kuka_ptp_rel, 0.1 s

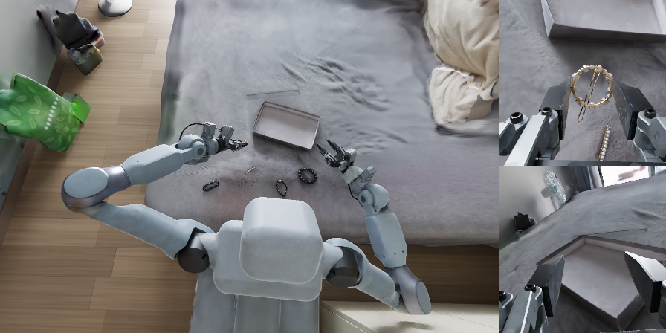R joints -89 35 50 123 68 -20 -17, 480 -222 176, 79 59 -16, 55 -80 -23, 55. L joints 100 29 -53 -121 -130 17 -3, 473 126 125, 45 -57 -69, -41 -82 41, 36. Camera -19 60 1149, 35 2 -94, 9 -100 1

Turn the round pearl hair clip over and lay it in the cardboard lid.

R: PTP_REL {A1 0.28, A2 0.05, A3 -0.60, A4 0.07, A5 0.23, A6 0.21, A7 -0.13}
R: GRIP(53.9)
L: PTP_REL {A1 1.09, A2 0.71, A3 -1.29, A4 0.12, A5 -1.58, A6 -0.73, A7 1.21}
L: GRIP(31.9)
